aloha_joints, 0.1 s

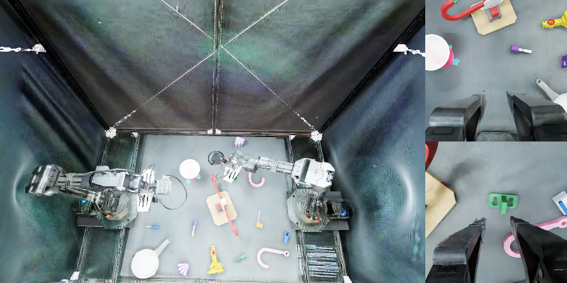R joints -24 15 10 2 65 1, 156 -98 83, -2 0 -100, 91 -42 -2, 28. L joints -4 -33 19 2 80 -4, -4 211 300, 0 -39 -92, -100 0 0, 23. Camera -219 16 1240, 44 -1 -90, 1 -100 1
[-0.065, -0.584, 0.336, 0.040, 1.389, -0.076, 0.38, -0.424, 0.265, 0.169, 0.028, 1.132, 0.011, 0.45]

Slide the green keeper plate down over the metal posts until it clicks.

[-0.065, -0.584, 0.336, 0.040, 1.389, -0.076, 0.38, -0.439, 0.254, 0.213, 0.012, 1.091, 0.055, 0.47]
